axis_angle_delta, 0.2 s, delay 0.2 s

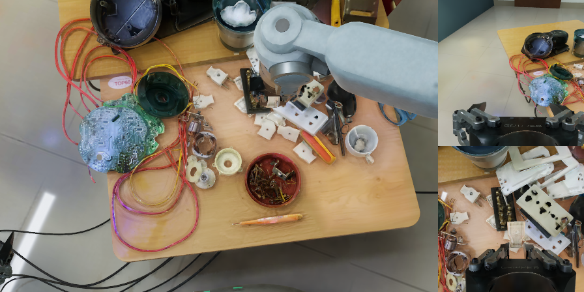R 488 -142 104, 6 -2 -100, -14 -99 1, 23. L 300 347 249, 79 -18 -59, -25 -97 -4, 104. Camera 132 8 1073, 28 -4 -96, -14 -99 0

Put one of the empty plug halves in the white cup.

right position: -2.5 -4.3 -0.1; rotation: 0.24 0.46 0.85 1.6; gripper: 1.0
